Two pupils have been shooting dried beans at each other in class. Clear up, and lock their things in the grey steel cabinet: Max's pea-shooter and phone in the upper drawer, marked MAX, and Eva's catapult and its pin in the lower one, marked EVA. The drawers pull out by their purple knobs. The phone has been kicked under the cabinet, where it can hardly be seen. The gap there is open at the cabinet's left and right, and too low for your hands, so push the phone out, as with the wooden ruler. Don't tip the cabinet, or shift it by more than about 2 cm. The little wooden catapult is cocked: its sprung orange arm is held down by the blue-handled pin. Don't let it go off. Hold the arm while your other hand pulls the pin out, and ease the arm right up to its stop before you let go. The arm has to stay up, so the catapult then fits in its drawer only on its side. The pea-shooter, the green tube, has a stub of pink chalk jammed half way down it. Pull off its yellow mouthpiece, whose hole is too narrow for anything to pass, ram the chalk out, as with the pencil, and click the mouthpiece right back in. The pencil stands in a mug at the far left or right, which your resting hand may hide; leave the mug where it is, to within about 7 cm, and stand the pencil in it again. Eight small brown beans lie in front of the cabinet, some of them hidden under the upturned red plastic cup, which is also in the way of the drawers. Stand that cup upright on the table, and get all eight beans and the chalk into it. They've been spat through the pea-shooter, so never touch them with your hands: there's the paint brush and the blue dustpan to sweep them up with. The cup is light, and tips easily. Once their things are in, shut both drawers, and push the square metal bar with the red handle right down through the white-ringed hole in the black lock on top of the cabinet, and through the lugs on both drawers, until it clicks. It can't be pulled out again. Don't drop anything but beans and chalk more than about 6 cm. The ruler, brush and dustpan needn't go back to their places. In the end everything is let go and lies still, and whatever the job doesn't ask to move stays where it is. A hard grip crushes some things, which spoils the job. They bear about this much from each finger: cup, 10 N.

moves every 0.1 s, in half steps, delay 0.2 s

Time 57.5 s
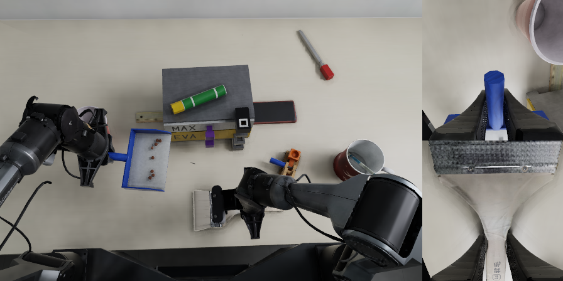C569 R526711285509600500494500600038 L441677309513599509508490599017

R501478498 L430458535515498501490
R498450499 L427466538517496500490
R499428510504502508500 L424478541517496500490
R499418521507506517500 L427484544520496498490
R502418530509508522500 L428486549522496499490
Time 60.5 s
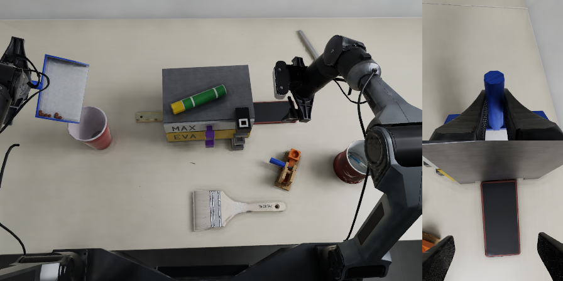C569 R548690349468595501497498600094 L398653340461579548520456588017

R503510516497496508500 L506492508497498516490
R502504513498498506500 L504492508498498512490
R502500513500498506500 L502492507499498510490
R499494508 L504492508497498514490
R498490506 L506490508496498518490
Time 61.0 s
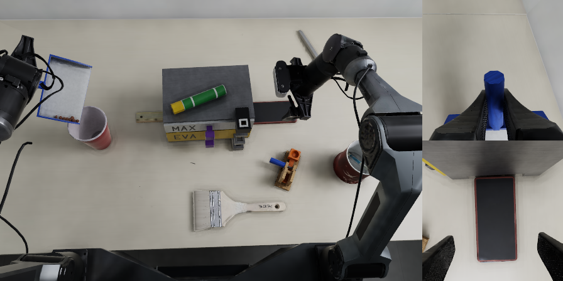C569 R549695352467594498495500600094 L400652341455577546523460589017

R499486504 L510488508495496520490
R499486504 L506488506496496518490
R499486504 L502492507497496514490
R499486504 L498494506499498510490
R499488504 L496496505498498506490
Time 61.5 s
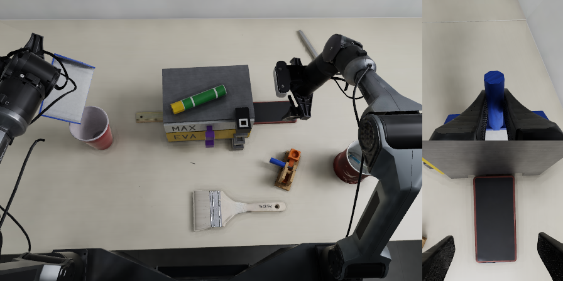C569 R549696352466594498494500600094 L402650341448574543525465590017

R499492502 L496496505
R499496502 L495496507
L497498503
hold
hold
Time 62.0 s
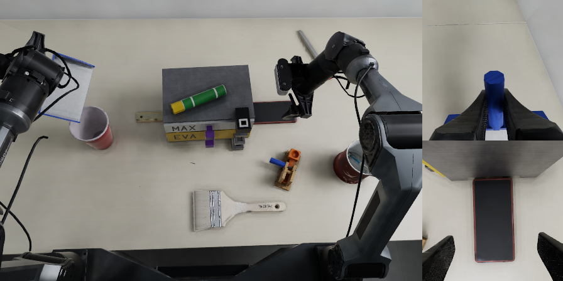C569 R549694353464593498494500600094 L402650342446573543525465590017

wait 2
L513492494501504496490
L526482486501508490490
L548494472500512481490
L565508461501516473490
L573526456500518470490
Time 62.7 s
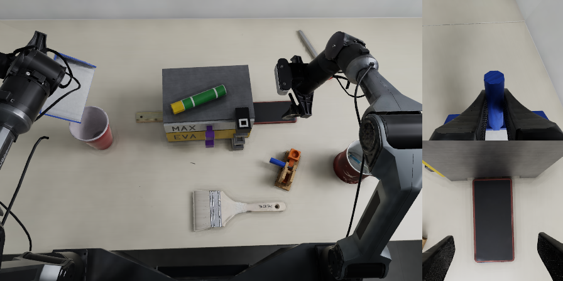C569 R549694353464593498494500600094 L405649341450574544526464590017

L577536455498520470490
L577538457499518468490
L576538459501518468490
L568544456498514470490
L563548454495512471490
